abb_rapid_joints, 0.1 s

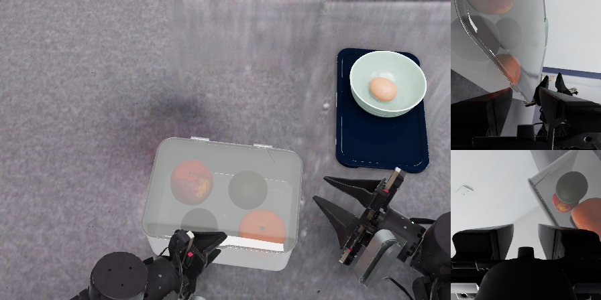R joints 5 105 22 85 -49 -55, 346 -139 138, 57 82 1, -46 33 -82, 35. L joints -45 86 22 46 2 91, 269 21 118, 62 -71 -33, 22 -24 95, 37. Camera 0 -2 858, 50 1 -87, 2 -100 -1
T_ROB_R: MoveAbsJ [4.9,105.3,22.0,85.0,-48.6,-55.4], vmax, fine, tool0;
T_ROB_R: g_MoveTo 35.2;
T_ROB_L: MoveAbsJ [-44.9,86.3,22.3,45.7,2.1,91.2], vmax, fine, tool0;
T_ROB_L: g_MoveTo 36.7;

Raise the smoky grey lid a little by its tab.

T_ROB_R: g_MoveTo 35.6;
T_ROB_L: MoveAbsJ [-44.3,80.9,26.1,36.7,2.2,91.4], vmax, fine, tool0;
T_ROB_L: g_MoveTo 36.2;
